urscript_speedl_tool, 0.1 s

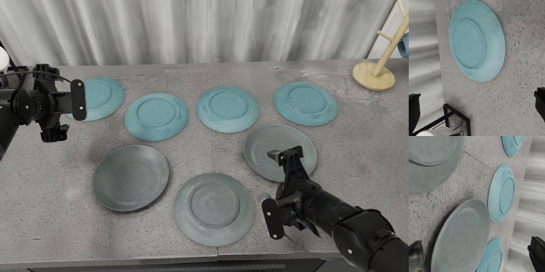R 147 541 321, -33 55 76, -22 -83 51, 98. L -330 506 497, -7 68 73, 6 73 -68, 98. Camera 657, 0 78 62, 100 0 0

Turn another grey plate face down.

speedl(in_tool([-0.064, 0.006, 0.031, -0.05, -0.14, 0.14]), a=5) # right
rq_move(1) # right
speedl(in_tool([0.000, 0.000, 0.000, 0.00, 0.00, 0.00]), a=5) # left
rq_move(0) # left
